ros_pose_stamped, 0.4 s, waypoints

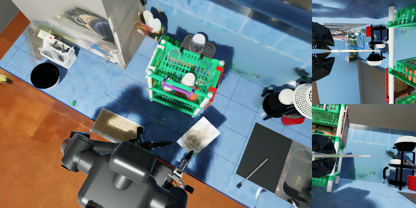R 277 -246 155, 99 -11 14, 12 -12 -98, 6. L 266 -112 139, 55 -82 18, -13 13 98, 26. Camera 124 -81 1435, 24 12 -96, 46 -89 0
right_pose: {position: {x: 0.2769, y: -0.2457, z: 0.1551}, orientation: {x: -0.466, y: 0.464, z: -0.588, w: 0.472}}
right_gripper: {position: 0.0061}
left_pose: {position: {x: 0.2664, y: -0.1124, z: 0.1385}, orientation: {x: 0.615, y: 0.173, z: 0.237, w: 0.732}}
left_gripper: {position: 0.0264}

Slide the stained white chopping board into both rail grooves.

right_pose: {position: {x: 0.2786, y: -0.2447, z: 0.1565}, orientation: {x: -0.466, y: 0.461, z: -0.589, w: 0.473}}
right_gripper: {position: 0.0000}
left_pose: {position: {x: 0.2990, y: -0.1568, z: 0.1495}, orientation: {x: 0.613, y: 0.172, z: 0.240, w: 0.732}}
left_gripper: {position: 0.0271}
